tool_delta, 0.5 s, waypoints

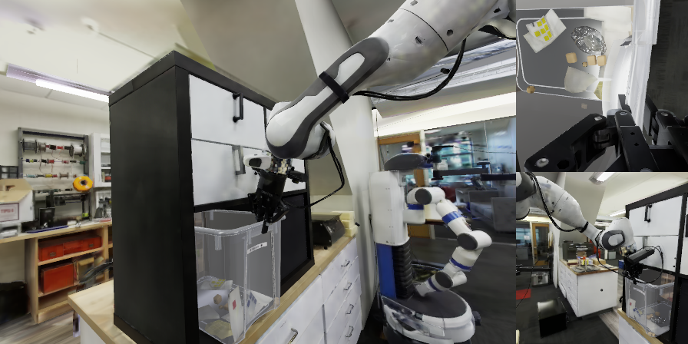R 4 128 610, -25 94 23, 74 34 -58, 17. Camera 398, 0 -5 100, 100 6 0

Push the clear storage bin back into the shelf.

R496494501499498498483
